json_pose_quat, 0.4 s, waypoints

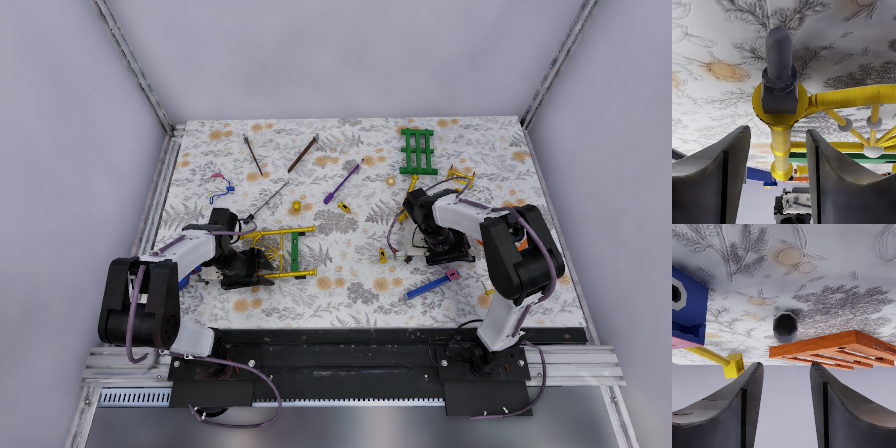R 265 -303 43, 2 -45 -89, 100 2 1, 31. L 212 202 25, 3 -32 -95, 100 6 1, 36. Camera -180 10 949, 51 2 -86, 0 -100 -2
{"right": {"position": [0.265, -0.303, 0.043], "rotation": [0.168, 0.682, 0.695, -0.157], "gripper": 0.031}, "left": {"position": [0.212, 0.202, 0.025], "rotation": [0.122, 0.677, 0.717, -0.110], "gripper": 0.036}}

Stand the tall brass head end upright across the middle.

{"right": {"position": [0.265, -0.303, 0.044], "rotation": [0.165, 0.682, 0.695, -0.158]}, "left": {"position": [0.214, 0.201, 0.019], "rotation": [0.121, 0.677, 0.717, -0.111]}}
